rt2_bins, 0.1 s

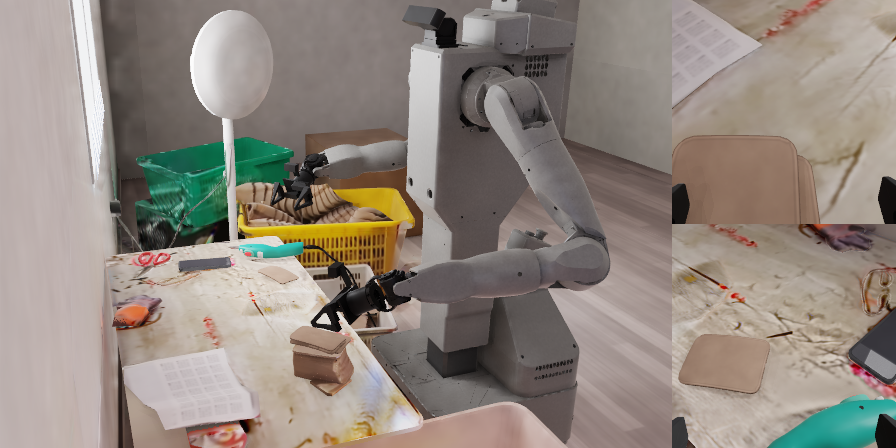R 409 -432 181, 70 58 -42, 64 -77 1, 89. L 523 277 140, 62 -60 -51, -72 -70 -4, 89. Camera 1016 1697 919, -33 -88 -34, -94 35 0

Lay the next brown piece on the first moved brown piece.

0 128 128 128 128 128 128 3 128 133 127 128 127 130 0
